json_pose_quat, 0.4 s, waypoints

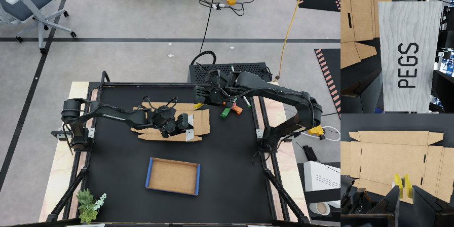R 133 -126 226, 17 44 -88, 5 -90 -44, 13. L 37 -58 138, 0 -86 -50, 0 -50 86, 53. Camera -294 19 1025, 42 0 -91, 1 -100 0
{"right": {"position": [0.133, -0.126, 0.226], "rotation": [0.229, -0.969, -0.006, -0.091], "gripper": 0.013}, "left": {"position": [0.037, -0.058, 0.138], "rotation": [0.499, 0.867, -0.002, 0.001], "gripper": 0.053}}

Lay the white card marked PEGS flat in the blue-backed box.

{"right": {"position": [0.093, -0.115, 0.216], "rotation": [0.254, -0.966, 0.009, -0.054], "gripper": 0.011}, "left": {"rotation": [0.500, 0.866, -0.002, 0.001], "gripper": 0.012}}
